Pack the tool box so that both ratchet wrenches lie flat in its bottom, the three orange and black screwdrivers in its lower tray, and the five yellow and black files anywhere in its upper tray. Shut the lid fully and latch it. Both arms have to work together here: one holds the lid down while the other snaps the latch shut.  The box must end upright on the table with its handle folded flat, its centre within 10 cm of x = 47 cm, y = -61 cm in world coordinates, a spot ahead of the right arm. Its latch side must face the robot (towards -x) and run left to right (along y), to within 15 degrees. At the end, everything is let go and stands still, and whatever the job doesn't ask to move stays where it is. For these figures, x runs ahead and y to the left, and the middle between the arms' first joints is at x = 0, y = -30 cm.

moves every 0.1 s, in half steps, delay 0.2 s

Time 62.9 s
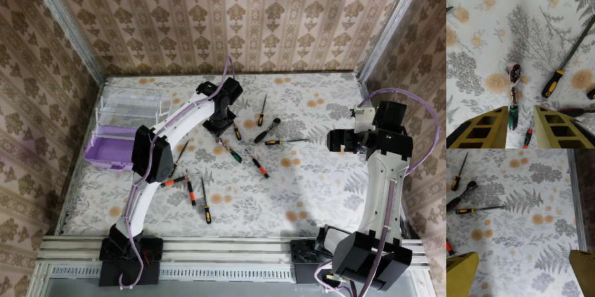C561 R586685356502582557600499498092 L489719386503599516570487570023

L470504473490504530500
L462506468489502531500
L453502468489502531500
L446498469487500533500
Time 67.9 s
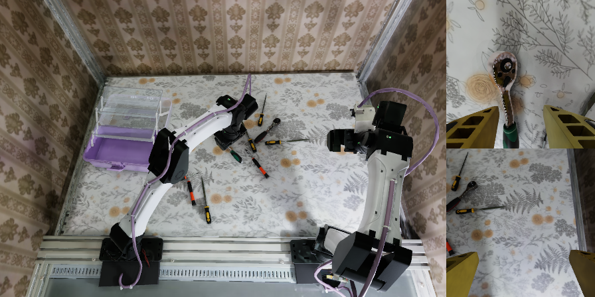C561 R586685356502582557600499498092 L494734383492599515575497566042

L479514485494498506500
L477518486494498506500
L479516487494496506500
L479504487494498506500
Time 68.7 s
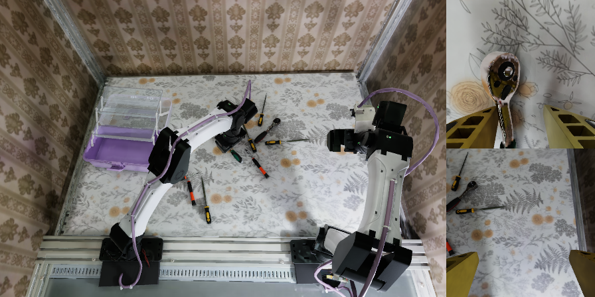C561 R586685356502582557600499498092 L494739384493598516575495566042

L473508482492498509500
L473508482492498509500
L473508482492496509500
L474508480492498509500
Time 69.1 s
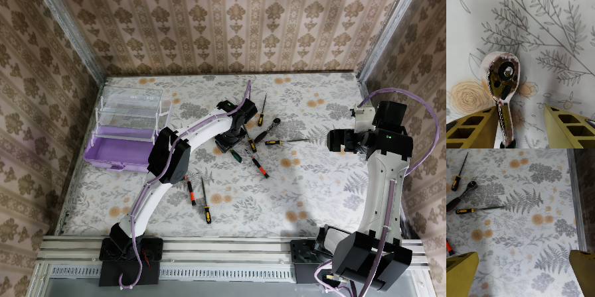C561 R586685356502582557600499498092 L494739384493598516575495566042

L474508480490498510500
L473508482490498510500
L473508482492498509460
L474508483492498509460
L476508482492498509478
L476508482492498509489
L476508482492498509489
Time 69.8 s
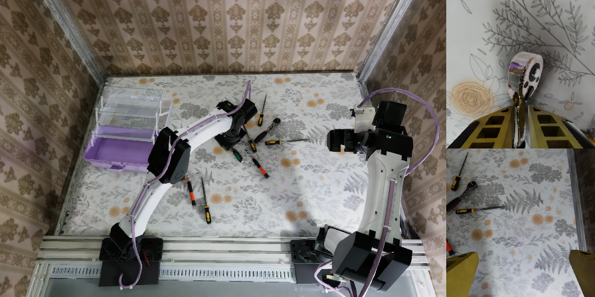C561 R586685356502582557600499498092 L494739383493598516575495566012

L474508483492496509489
L474508483492496509490
L474508483492496509490
L476508482492498509490
L476508482492498509490
L477506483492498509490
L477508483492498509490
L477506483492498509490
L479506482492498509490
L479506482492498509490
L479506482492498509490
L477506483492498509490
L477506483492498509490
L480506483492498509490
L480506483492498509490
L479506482492498509490
L480506483492498509490
L482506482492498509490
L480506483492498509490
L479506482492498509490
L479506482492498509490
L479506482492498509490
L479506482492498509490
L479506482492498509490
L482506482492498509490
L490492490493498507490
L499476499493498507490
L492442500496496504490
L489410506503492497490
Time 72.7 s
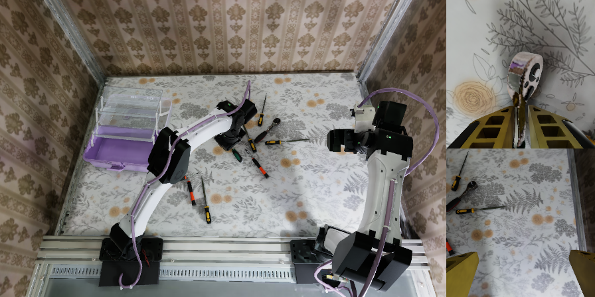C561 R586685356502582557600499498092 L493739383491598515574497567012

L466378497507486493490
L453344499513478487490
L465352507515482484490
L459344507518480482490
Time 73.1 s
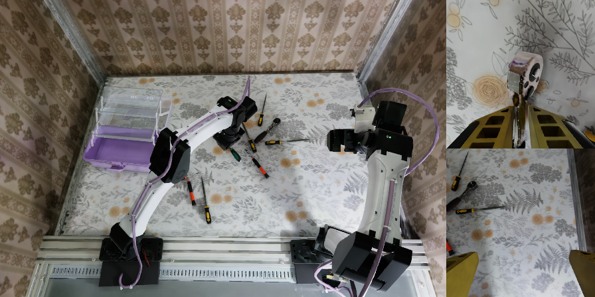C561 R586685356502582557600499498092 L491734382487599512572501570012

L450356499515478484490
L433380491510476490490
L421394489506476491490
L424412489504480493490
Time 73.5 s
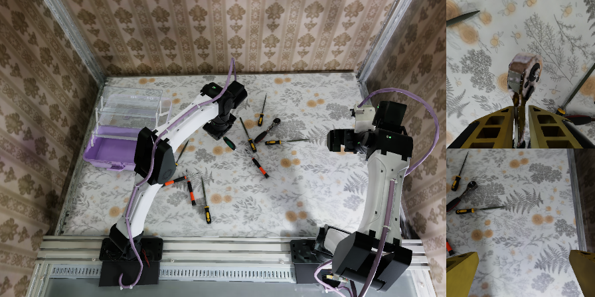C561 R586685356502582557600499498092 L484715382492598517563492577012

L419436491503482494490
L418452489501482496490
L414460488501482496490
L441458495506488494490
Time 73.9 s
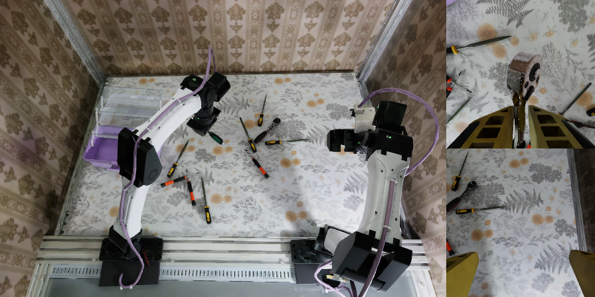C561 R586685356502582557600499498092 L471707381490598515554493584012

L443456498510490490490
L441456500513490490490
L426460498514488489490
L443458509517490489490
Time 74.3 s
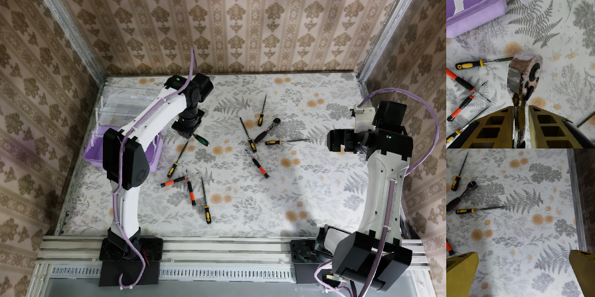C561 R586685356502582557600499498092 L459707378486599510547498588012

L446460512518492487490
L446462512520494489490
L431466507520492489490
L446464512518494490490
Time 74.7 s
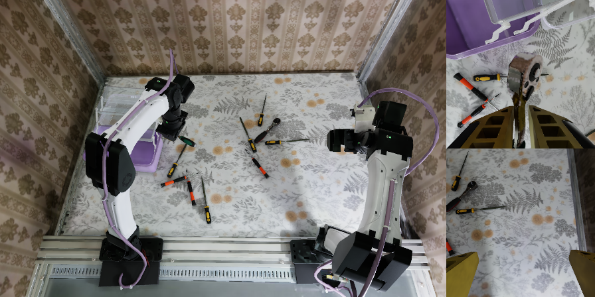C561 R586685356502582557600499498092 L446706375485598509538497593012

L446462514521494490490
L446464514521496490490
L429468509520494491490
L444466514520496491490
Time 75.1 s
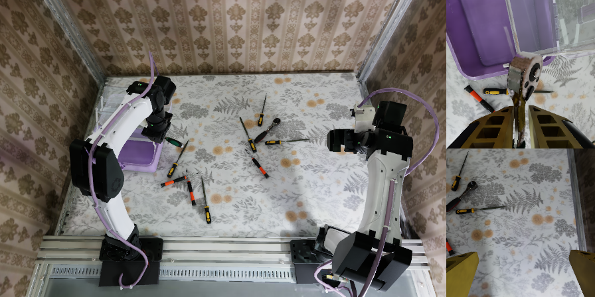C561 R586685356502582557600499498092 L435706374485598510530495595012

L445464516520496491490
L444468514520496491490
L431468510521494493490
L445468510520496491490
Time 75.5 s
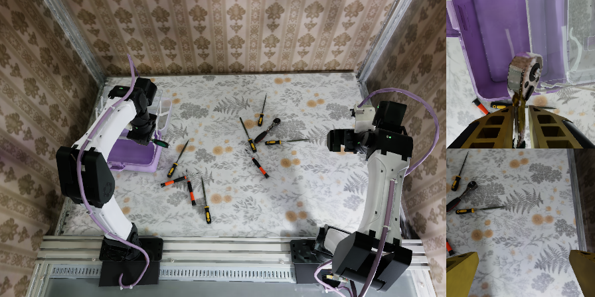C561 R586685356502582557600499498092 L423706372484598510522493597012

L448466513521498493490
L445468516521498493490
L431470513521496493490
L445470516521498493490
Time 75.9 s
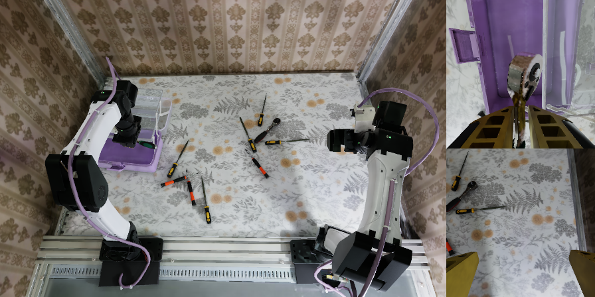C561 R586685356502582557600499498092 L411706370484598510515492599012

L448474516523500494490
L446480517524500496490
L434484516524496496490
L446478520524498496490
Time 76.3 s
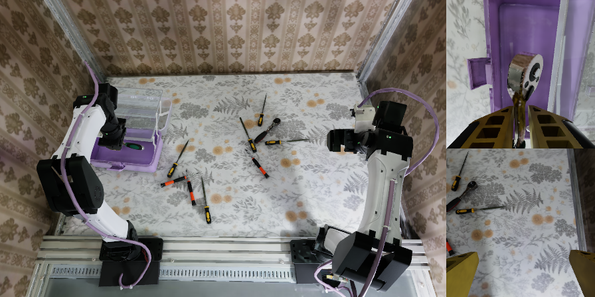C561 R586685356502582557600499498092 L400707368483598510507491599012

L453490527525500497490
L462498530525502497490
L459504530524502498490
L465494533524502498490
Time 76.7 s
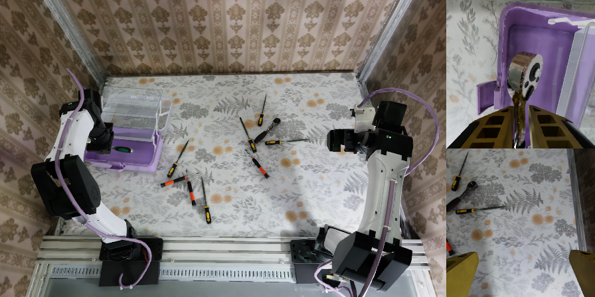C561 R586685356502582557600499498092 L390710366483598510500490599012

L480496540524506501490
L492500542523508500490
L495504540521508498490
L493502541520508500490
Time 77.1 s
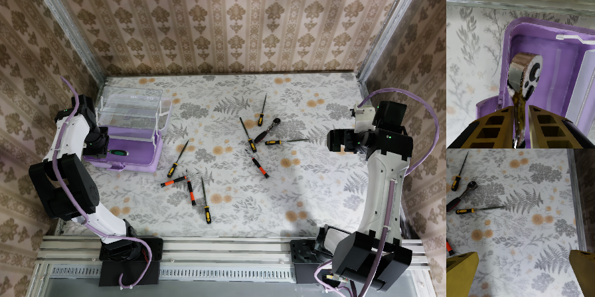C561 R586685356502582557600499498092 L385714365482598511497488599012

L492500540518506498490
L492498540518506498490
L495500537516506498490
L496504535514508497490
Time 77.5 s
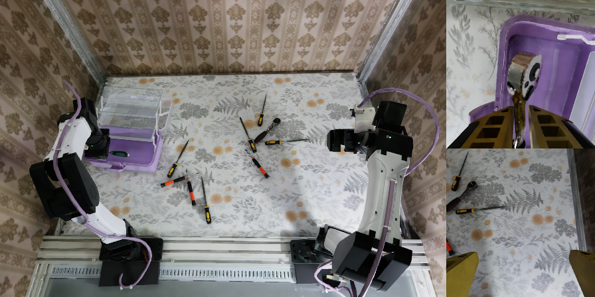C561 R586685356502582557600499498092 L384717366482597514497486599012

L499508535514508497490
L499504535514508497490
L499496535514506497490
L499490535514506497490
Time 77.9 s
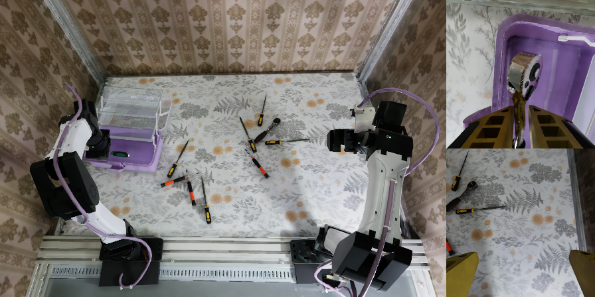C561 R586685356502582557600499498092 L384719367482597514497485599012

L497488534514506497490
L497488534514506497490
L499488533514506497490
L499488533514506497490
L499488533514506497490
L499488533514506497490
L499488533514506497490
L499488530513506499490
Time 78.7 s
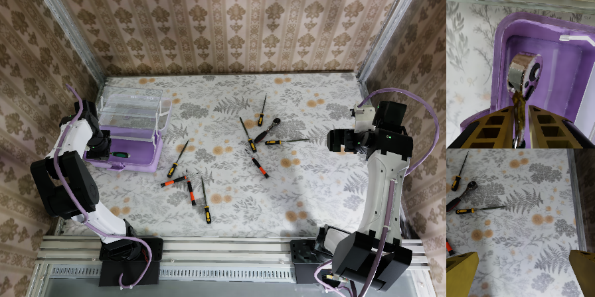C561 R586685356502582557600499498092 L384720367482597515497485599012

L497490523508506500490
L497490517506504500490
L497490514
L496490513
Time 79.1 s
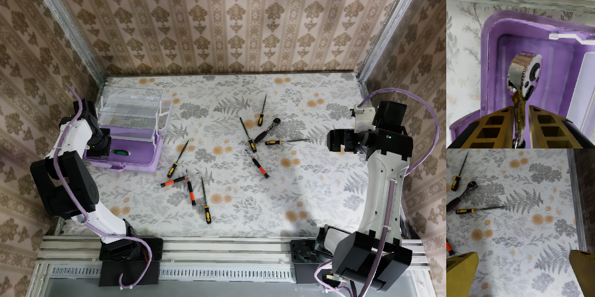C561 R586685356502582557600499498092 L384719369483597518499481598012

L496488513
L496488513
L497488514
L497488514
L496488513
L496488513
L497488514
L497488514
L497488514
L497488514
L497486514506500503490
L497494514
L497504514
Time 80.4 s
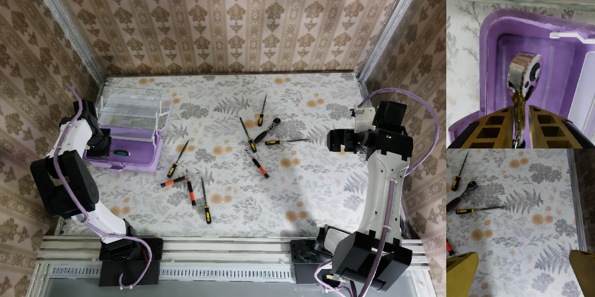C561 R586685356502582557600499498092 L384720369484597518499482598012

L496524516
L496544516
L496562513
L499566507
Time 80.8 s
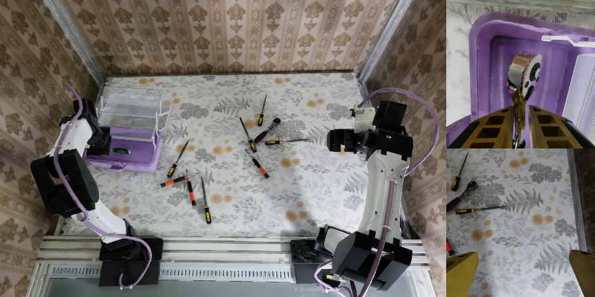C561 R586685356502582557600499498092 L383721372483596521499479598012

L499558504
L499546507
L499536507
L499534504
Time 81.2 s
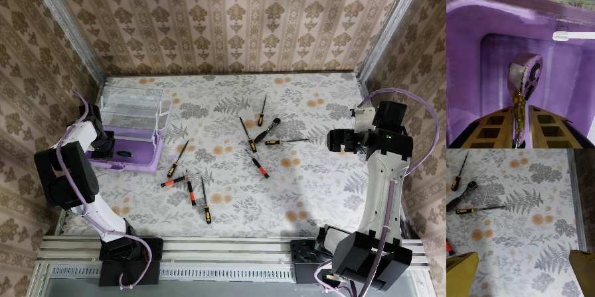C561 R586685356502582557600499498092 L383730373483597520499480598012

L500530500
L503530497
L503524494
L503524494
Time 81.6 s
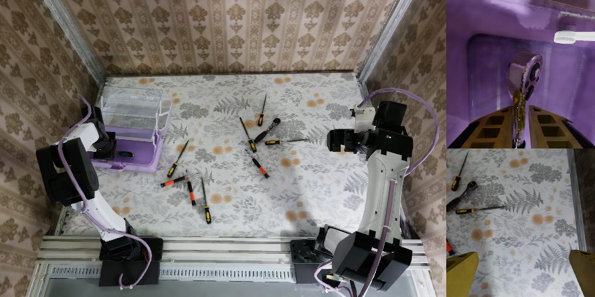C561 R586685356502582557600499498092 L382733375483596521499478598012

L503526494
L504526493
L504522490
L504518487
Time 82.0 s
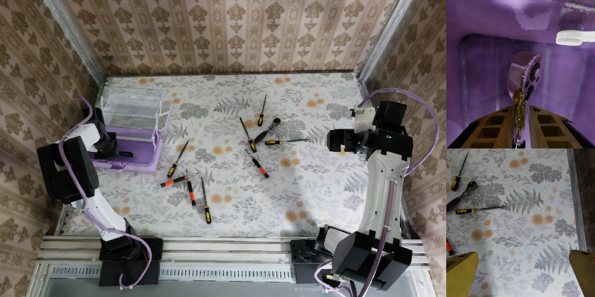C561 R586685356502582557600499498092 L382735376483596522500478597012

L506518486
L506518486
L506518486
L506518486
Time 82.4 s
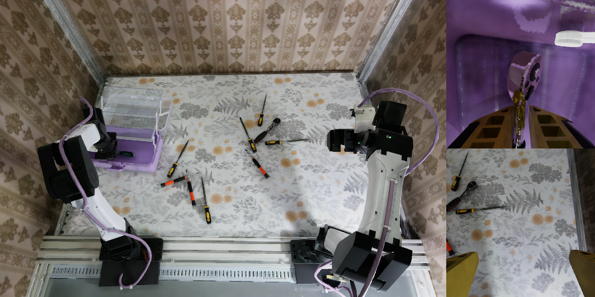C561 R586685356502582557600499498092 L382736377483596523500477597012

L506518486
L506518486
L507518484
L506518483
L506516483494500497490
L507516482493500499490
L507516482491500497490
L507516482491500497514
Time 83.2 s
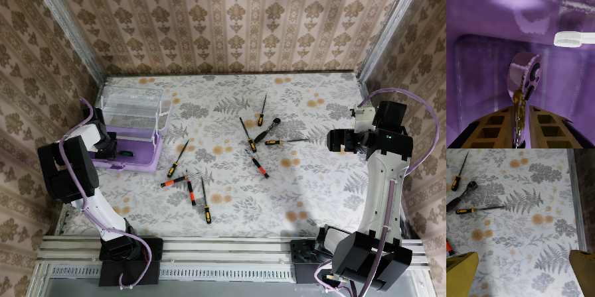C561 R586685356502582557600499498092 L382736377482596524500476597012

L507516482491500497507
L507516482491500497505
L507516482493500499500
L506516483493500499500
L506516483493500499500
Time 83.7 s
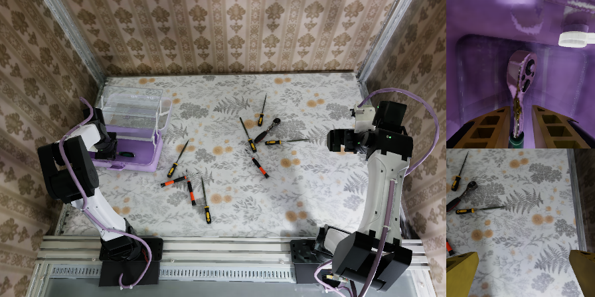C561 R586685356502582557600499498092 L382736377482596523500476597019

L506516483493500499500
L506516483493500499500
L506516483493500499500
L506504480493500499500
L506492477493500499500
L504460473493500499500
L503428469494500497500
L503390463
L497352472
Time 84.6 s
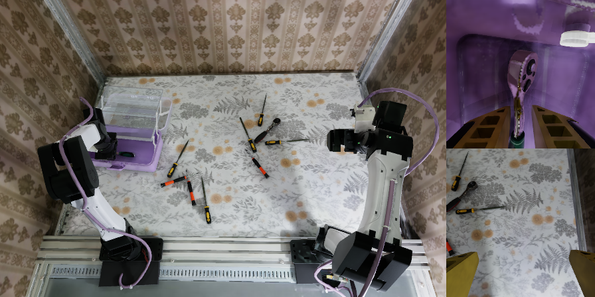C561 R586685356502582557600499498092 L382736376483596522500478597019

L494336472
L497338469
L511368460496510501500
L522394457492520500500
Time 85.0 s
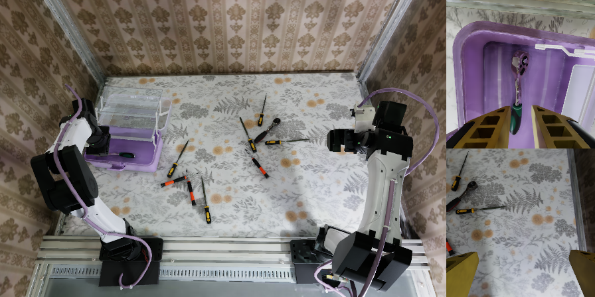C561 R586685356502582557600499498092 L381719373483596522499478598019

L537426457489532503500
L546444462489544503500
L555452467490552504500
L561456476493556504500
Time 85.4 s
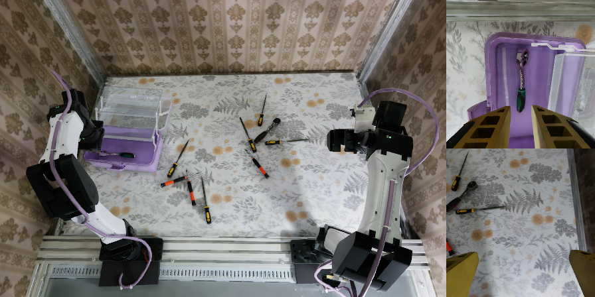C561 R586685356502582557600499498092 L383708369484597518507483598019

L561458476494558506500
L559462474494560506500
L559468471492560506500
L559472469490560504500
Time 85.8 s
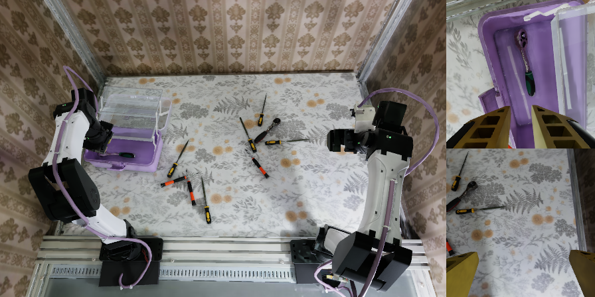C561 R586685356502582557600499498092 L390706367487598516532489594019

L558476467489558506500
L556476466490558504500
L556474463490558504500
L555474464490560504500
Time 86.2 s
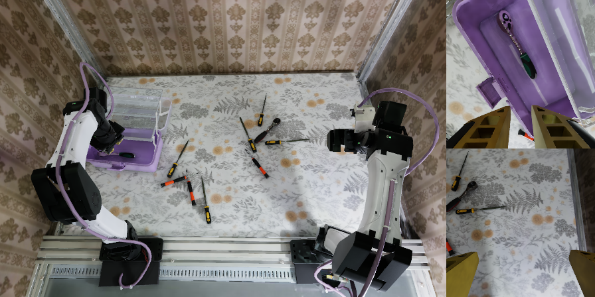C561 R586685356502582557600499498092 L398706366489598514558495582019

L555474464490560504500
L555476464490560504500
L554476463490558504500
L552474461490558504500
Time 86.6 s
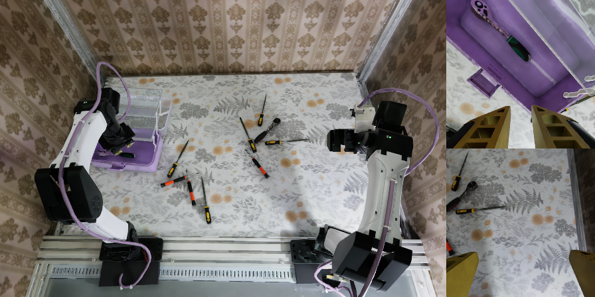C561 R586685356502582557600499498092 L407706364491599511578501562019

L551474463490558504500
L549474462492558503500
L548474463492558503500
L546472464493558504500
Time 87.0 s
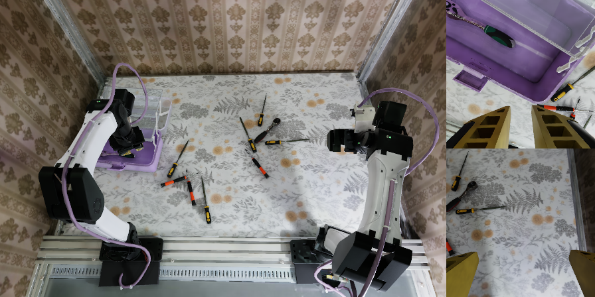C561 R586685356502582557600499498092 L415706362492599507593505537019

L549474464492558503500
L548474466492558503500
L544478467492558503500
L542482471490558504500
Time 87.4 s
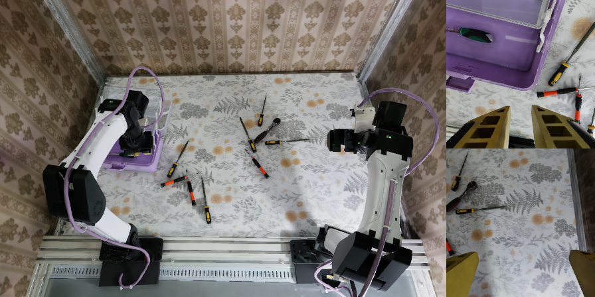C561 R586685356502582557600499498093 L423706359492600504599508509019

L538492473490558504500
L537504474490558504500
L534514477487558504500
L531524477486558506500
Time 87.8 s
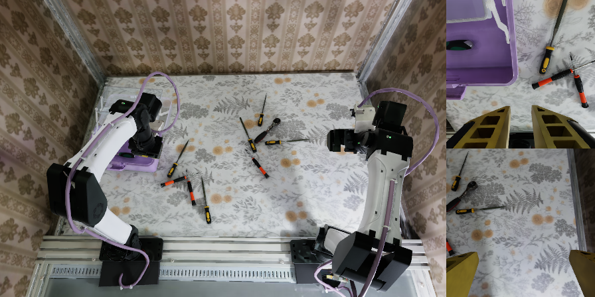C561 R586685356502582557600499498093 L430706356492600503598509481019

L531528480487558504500
L534528483489560503500
L535526487492560503500
L535526490493560501500
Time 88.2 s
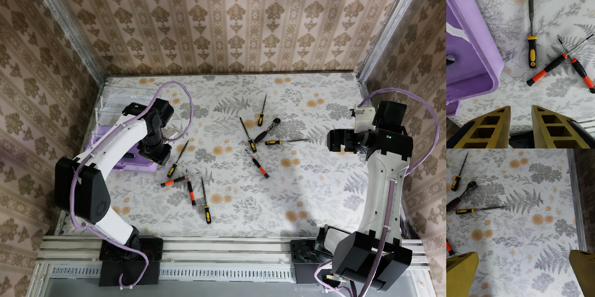C561 R586685356502582557600499498093 L436711353490599497589508454019

L535528490493560501500
L534528488490558501500
L532526490492556503500
L530522490493552501500
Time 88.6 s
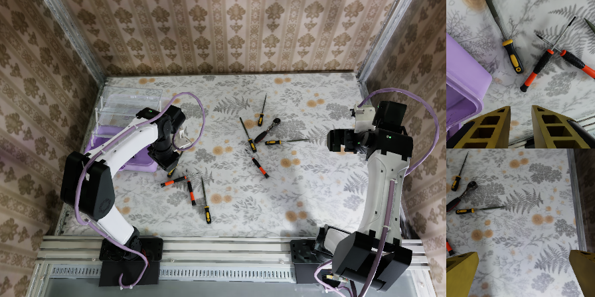C561 R586685356502582557600499498093 L441717352488599495572505431019

L524516490493544501500
L518512493496538501500
L516510493496532501500
L514508491496528501500
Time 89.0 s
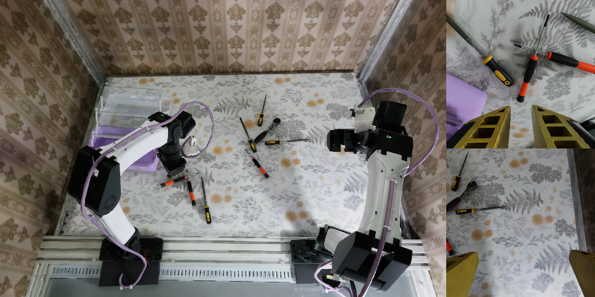C561 R586685356502582557600499498093 L446721351486599494554502416019

L513506493496526501500
L510504493497520503500
L508502491497520503500
L508502491497520503500
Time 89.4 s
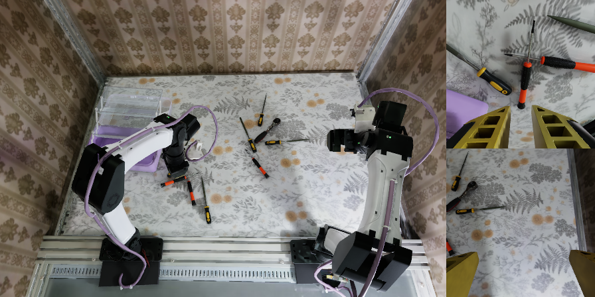C561 R586685356502582557600499498093 L448724351486599493543500410019

L506500491497516503500
L503498491497512503500
L500496492500508503500
L499494493500506503500
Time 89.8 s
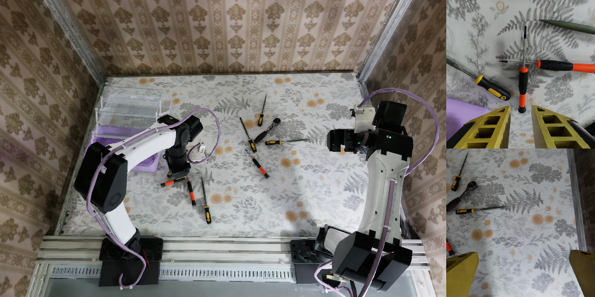C561 R586685356502582557600499498093 L450725350485599493537499407019

L499494493
L500492494
L500492494
L499492493
